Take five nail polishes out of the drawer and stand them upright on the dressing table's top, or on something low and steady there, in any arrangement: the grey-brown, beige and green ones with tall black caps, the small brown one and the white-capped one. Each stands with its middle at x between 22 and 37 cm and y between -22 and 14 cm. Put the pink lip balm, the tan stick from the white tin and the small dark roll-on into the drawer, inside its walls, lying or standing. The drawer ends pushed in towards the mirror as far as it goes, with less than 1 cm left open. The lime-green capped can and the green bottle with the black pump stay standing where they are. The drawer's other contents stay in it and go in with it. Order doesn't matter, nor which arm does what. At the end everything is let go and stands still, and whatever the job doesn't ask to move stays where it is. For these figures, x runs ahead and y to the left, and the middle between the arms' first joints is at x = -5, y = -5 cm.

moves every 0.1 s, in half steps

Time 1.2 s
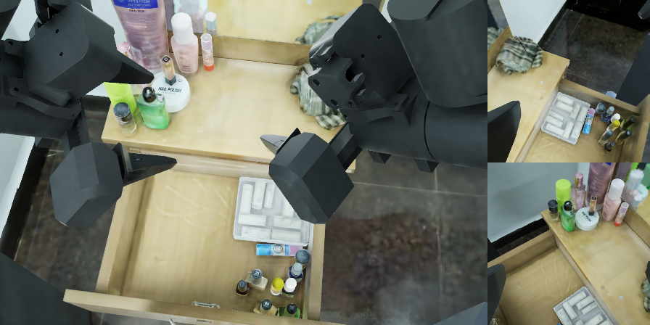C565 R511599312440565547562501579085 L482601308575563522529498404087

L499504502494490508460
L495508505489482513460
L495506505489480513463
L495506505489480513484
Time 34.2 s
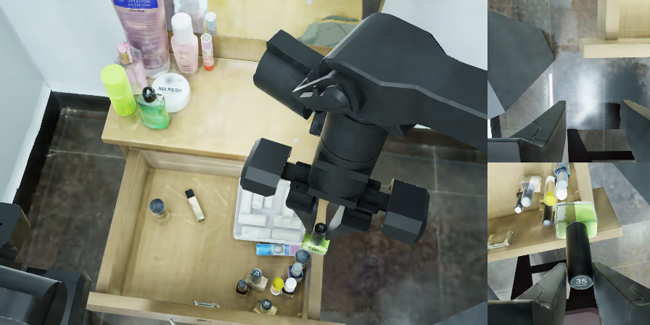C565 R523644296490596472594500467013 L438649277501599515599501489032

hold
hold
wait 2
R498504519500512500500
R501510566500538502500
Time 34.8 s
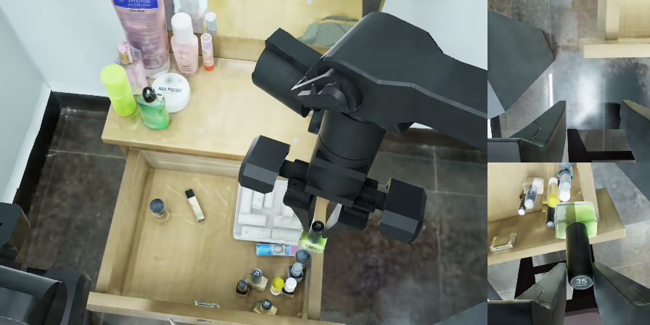C565 R522645299488596473592501461013 L438649277501599515599501489032

R511520623499568502500
R530526661495588503500
R551530669495592505500
R562528648495580505500
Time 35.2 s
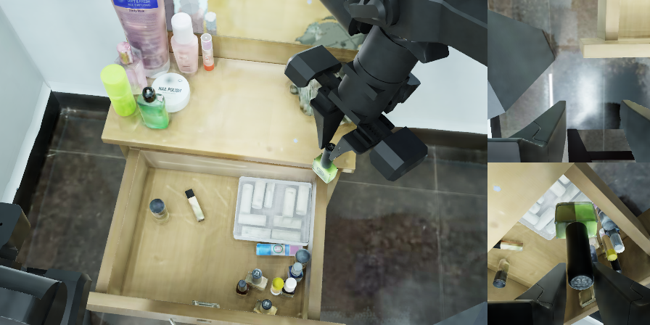C565 R531650328473595483555501417013 L438649277501599515599501489032

R548520598497552503500
R521508538499522502500
R501502506
hold
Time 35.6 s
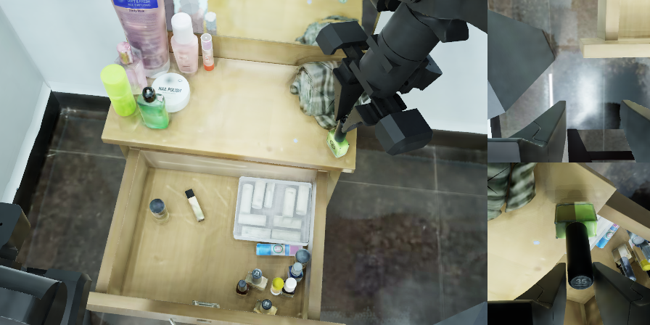C565 R535652336469594486541500409013 L438649277501599515599501489032

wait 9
R500504500
R502508500
R500508502
R500508500
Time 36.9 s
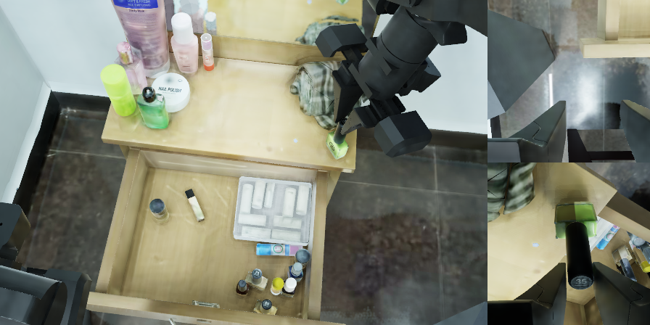C565 R535654336469594486541500409013 L438649277501599515599501489032

R500508500
R500510500
R500508500
R500506500
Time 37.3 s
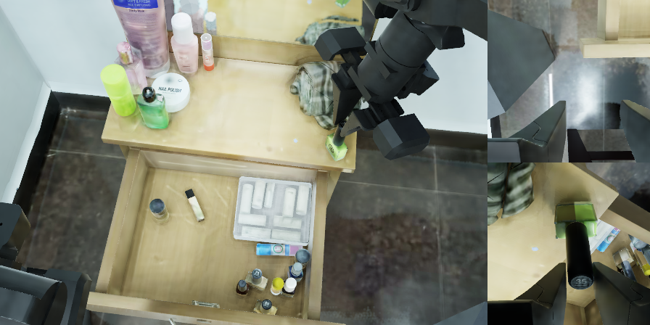C565 R535655336469594486541500409013 L438649277501599515599501489032

hold
hold
hold
R500500500500500498514
R500498500500500498514
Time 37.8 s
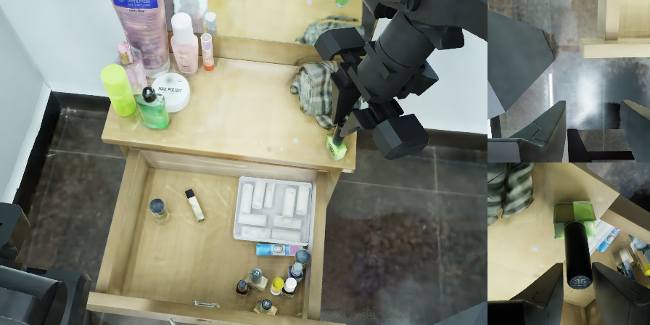C565 R535655336469594486541500409022 L438649277501599515599501489032

R499466494502500500510
R497434488
R486428460506496490500
R477440431512494481500
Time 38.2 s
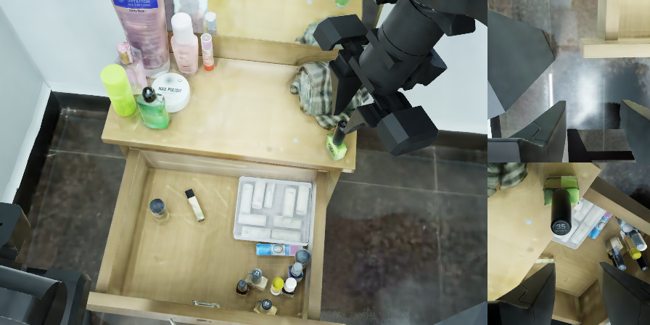C565 R533644331473596488543501410025 L438649277501599515599501489032

R484468452509496486500
R496488484
R504498501
hold
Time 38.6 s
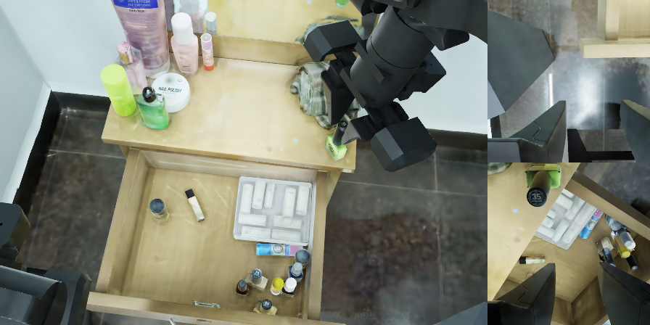C565 R532641327478597491544501410025 L438649277501599515599501489032

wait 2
R492510494501500498500
R476540477502498491500
R454576453502494483500
R443604427505492478500
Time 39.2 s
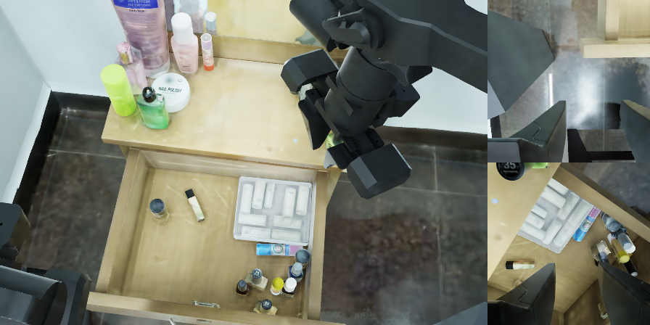C565 R526651320486599492547499412025 L438649277501599515599501489032

R444620404510492475500
R457624391515492476500
R475616389519492477500
R492598399519492483500
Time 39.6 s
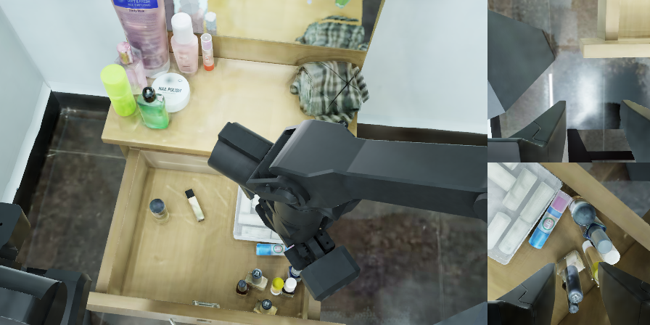C565 R519674299502600502553501415025 L438649277501599515599501489032

R504572421516494490500
R506542455511498495500
R502516483505500497500
R500504498
